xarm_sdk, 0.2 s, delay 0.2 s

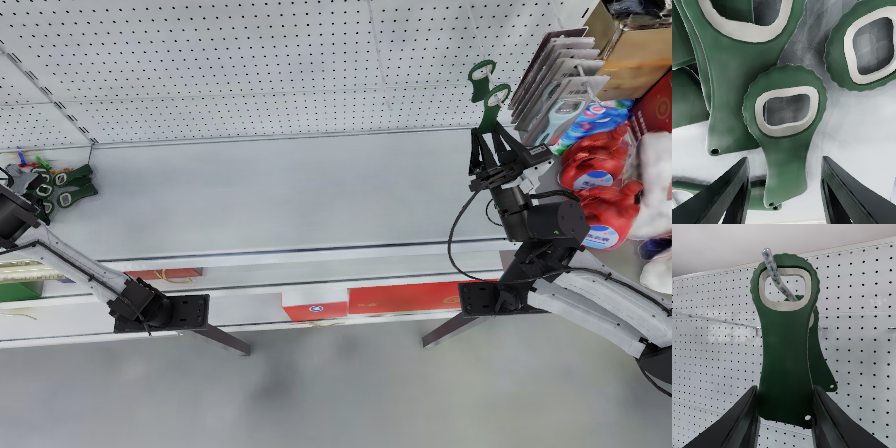R 210 -272 364, 85 33 41, 35 -94 3, 35. L 244 741 20, -1 -1 -100, -10 -99 1, 49. Camera -187 -3 928, 39 -1 -92, -4 -100 -1
right.set_servo_cartesian([209.7, -271.9, 364.0, 4.4, -65.5, -163.5])
right.set_gripper_position(306)
left.set_servo_cartesian([243.9, 741.1, 19.8, 179.5, 0.4, -5.8])
left.set_gripper_position(425)

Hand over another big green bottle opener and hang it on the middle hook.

right.set_servo_cartesian([267.9, -266.6, 362.4, 2.5, -62.5, -162.8])
right.set_gripper_position(0)
left.set_servo_cartesian([243.8, 740.6, 10.7, 179.6, 0.4, -6.3])
left.set_gripper_position(417)
